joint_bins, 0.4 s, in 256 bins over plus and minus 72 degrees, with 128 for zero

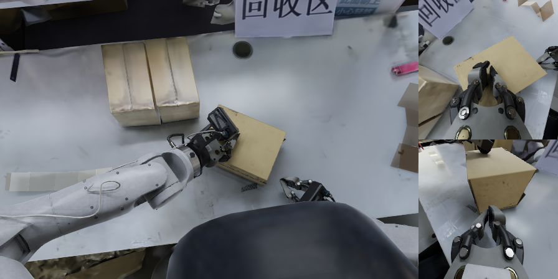R joints -69 -12 5 -116 -44 16 -36, 265 -169 62, 70 67 -25, 69 -72 0, 0. L joints 23 -49 3 -111 30 14 -15, 387 -53 135, 43 -76 -49, -87 -49 -1, 0. Camera 191 34 969, 22 -3 -97, -12 -99 0

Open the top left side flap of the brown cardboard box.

129 122 129 130 127 130 132 0 128 128 128 128 128 128 128 0
